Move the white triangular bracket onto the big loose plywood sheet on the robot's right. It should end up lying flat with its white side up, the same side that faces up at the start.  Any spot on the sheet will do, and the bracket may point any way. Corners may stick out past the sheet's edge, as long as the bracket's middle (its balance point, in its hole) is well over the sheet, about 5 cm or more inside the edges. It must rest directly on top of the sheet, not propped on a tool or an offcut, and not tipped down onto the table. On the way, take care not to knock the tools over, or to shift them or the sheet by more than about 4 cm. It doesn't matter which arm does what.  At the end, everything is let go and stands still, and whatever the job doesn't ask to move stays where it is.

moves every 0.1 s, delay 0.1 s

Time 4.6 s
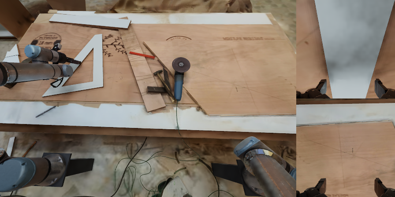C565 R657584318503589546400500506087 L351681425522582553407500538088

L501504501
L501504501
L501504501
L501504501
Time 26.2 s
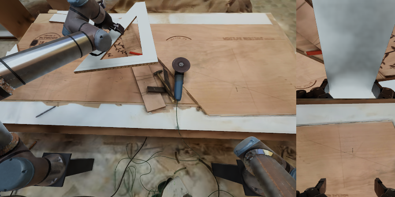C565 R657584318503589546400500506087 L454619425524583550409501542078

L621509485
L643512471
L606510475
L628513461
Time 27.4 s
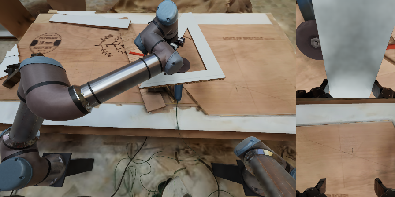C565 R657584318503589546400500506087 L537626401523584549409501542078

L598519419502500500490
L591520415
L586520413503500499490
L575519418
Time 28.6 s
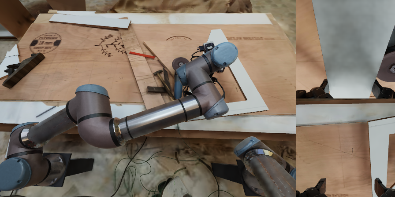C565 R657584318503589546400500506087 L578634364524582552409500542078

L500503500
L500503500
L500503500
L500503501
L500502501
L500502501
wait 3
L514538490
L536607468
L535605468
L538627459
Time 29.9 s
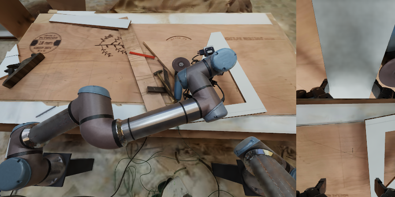C565 R657584318503589546400500506087 L581643362524582552409500542078

L526593469
L517564479
L509537487
L504519494
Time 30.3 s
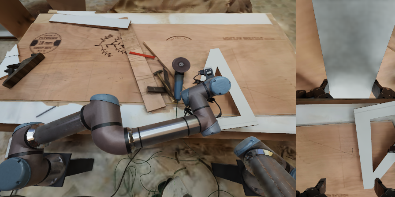C565 R657584318503589546400500506087 L589668353524582552409500542078

L502509497
L501504498
L500502499
hold
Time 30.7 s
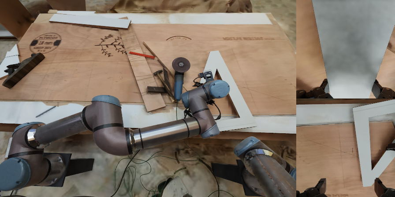C565 R657584318503589546400500506087 L589670353524582552409500542078

hold
hold
hold
hold
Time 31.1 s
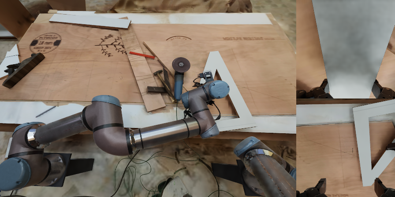C565 R657584318503589546400500506087 L589670353524582552409500542078

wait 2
L502502499
L503506497
L504510497
L505513496
L504517496
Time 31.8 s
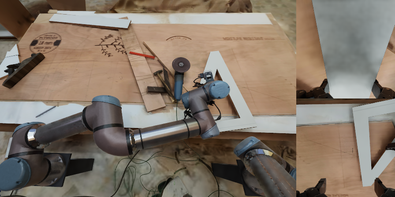C565 R657584318503589546400500506087 L590671352524582552409500542078

L504516496
L504515496
L503514497
L503513497
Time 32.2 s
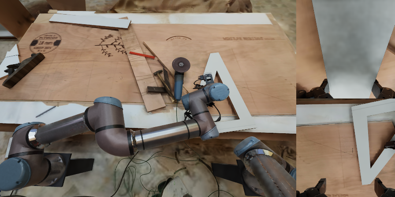C565 R657584318503589546400500506087 L591674351524582552409500542078

L502512498
L502511498
L502511498
L502510498
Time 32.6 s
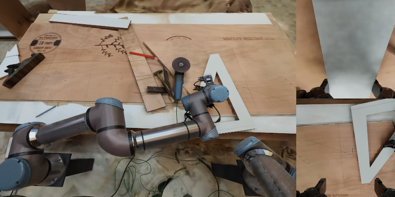C565 R657584318503589546400500506087 L592676351524582552409500542078

L502509498
L501509498
L501508499
L501508499
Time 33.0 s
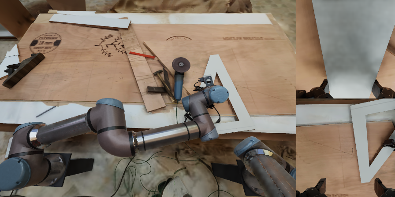C565 R657584318503589546400500506087 L592677350524582552409500542078

L501508499
L501508499
L501508499
L501508499
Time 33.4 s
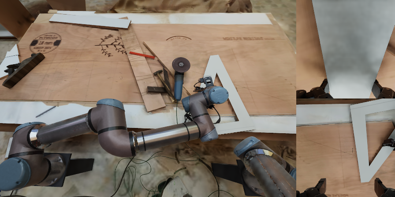C565 R657584318503589546400500506087 L592678350524582552409500542078

L501508499
L501507498
L501508498
L500507499
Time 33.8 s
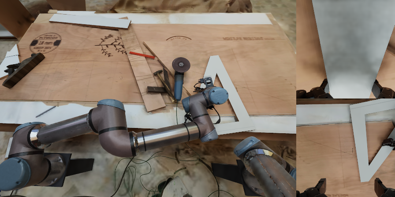C565 R657584318503589546400500506087 L593679350524582552409500542078

L500507499
L500506500
L500505500
L499504500
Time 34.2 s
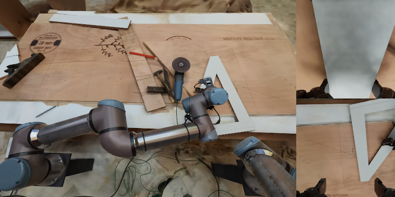C565 R657584318503589546400500506087 L593680350524582552409500542078

L499504500
L499504500
L499504500
L500503500
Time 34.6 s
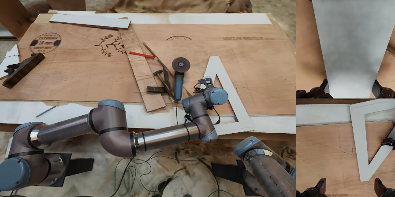C565 R657584318503589546400500506087 L593680350524582552409500542078

L500503500
L500503500
L500503500
L499504500
L499504500
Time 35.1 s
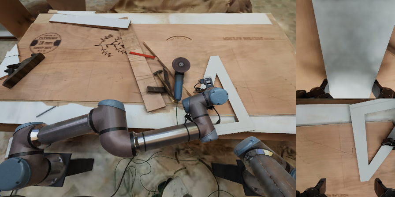C565 R657584318503589546400500506087 L593680350524582552409500542078

L499503500
L499502500
L499502500
L499502500
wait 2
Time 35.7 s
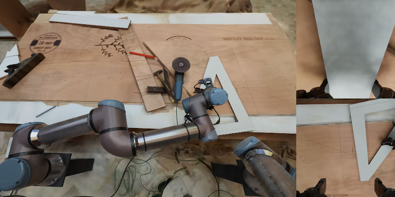C565 R657584318503589546400500506087 L593680350524582552409500542078

hold
L500500500500500500514
L500500500500500500510
L500500500500500500510
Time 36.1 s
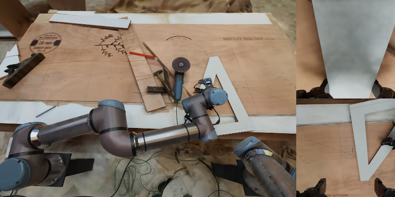C565 R657584318503589546400500506087 L593681350524582552409500542078

L500500500500500500510
L500500500500500500510
hold
hold
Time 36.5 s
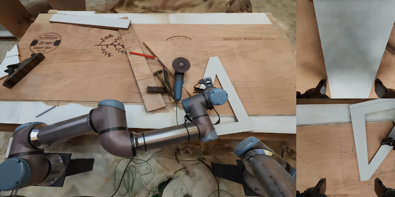C565 R657584318503589546400500506087 L593680350524582552409500542088

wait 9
L499498498
L499495497
L497489495
L498481493
L497477492
L496475492
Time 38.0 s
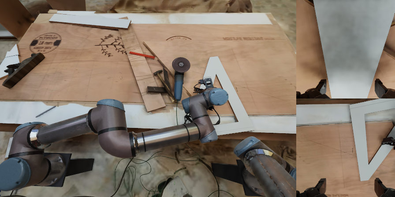C565 R657584318503589546400500506087 L592679348524582552409500542088

L496474492
L496473492
L497477493
L497477493
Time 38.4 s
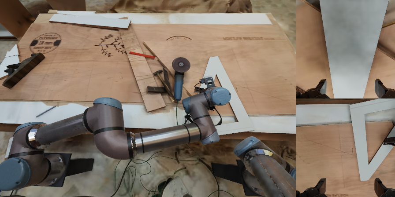C565 R657584318503589546400500506087 L591674346524582552409500542088

L496477492
L496476492
L495475491
L495474491
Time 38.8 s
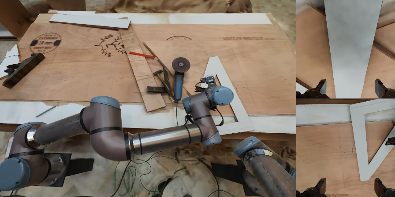C565 R657584318503589546400500506087 L591669345524582552409500542088

L495474491
L496477493
L497479494
L497481495
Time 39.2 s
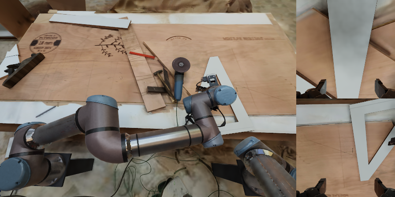C565 R657584318503589546400500506087 L590664342524582552409500542088

L498484495
L498486496
L498489497
L498491498
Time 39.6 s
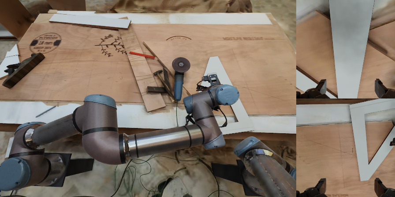C565 R657584318503589546400500506087 L589661341524582552409500542088

L499493499
L499494499
L500495500
L500496500
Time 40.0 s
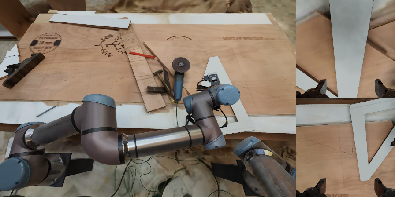C565 R657584318503589546400500506087 L589659341524582552409500542088

L500497500
L500497500
L500497500
L500497500
L500497501
L500497501
L500497501
L500497501
L500497500
L500497500
L500497500
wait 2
